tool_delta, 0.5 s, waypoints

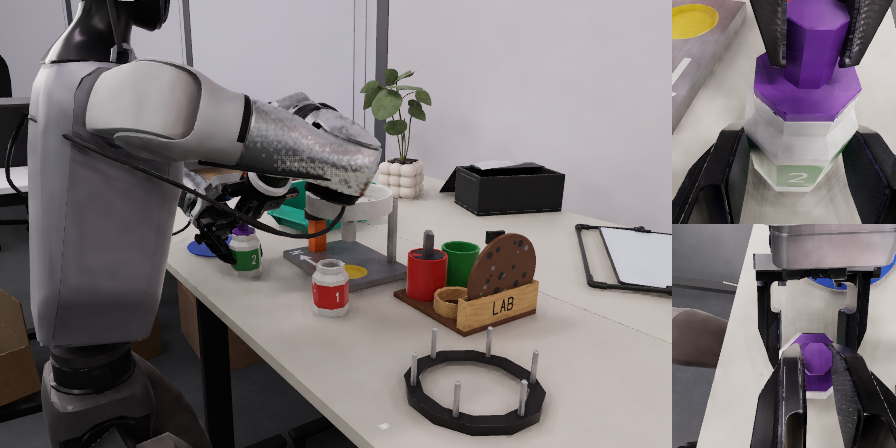R -139 240 824, -47 74 48, 72 0 70, 14. L -140 298 828, 61 48 -63, -71 -1 -70, 44. Camera 327, 0 29 96, 100 0 0

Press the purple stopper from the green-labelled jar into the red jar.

R520500476499500501486 L500500502500500500456
